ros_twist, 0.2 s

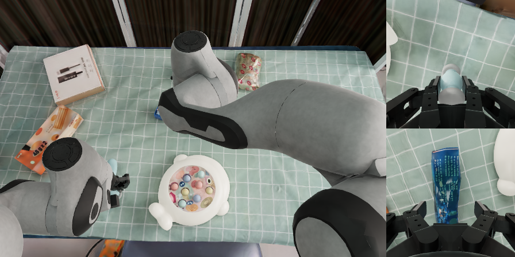R 601 25 93, 0 1 -100, -96 29 1, 75. L 353 235 69, 0 -1 -100, -28 96 -1, 32. Camera 209 -5 865, 40 2 -91, 6 -100 0

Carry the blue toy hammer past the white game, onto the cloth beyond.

right_twist: {linear: {x: 0.015, y: 0.015, z: -0.004}, angular: {x: 0.00, y: 0.00, z: 0.00}}
right_gripper: {position: 0.075}
left_twist: {linear: {x: -0.001, y: 0.001, z: -0.029}, angular: {x: 0.00, y: 0.00, z: 0.00}}
left_gripper: {position: 0.000}
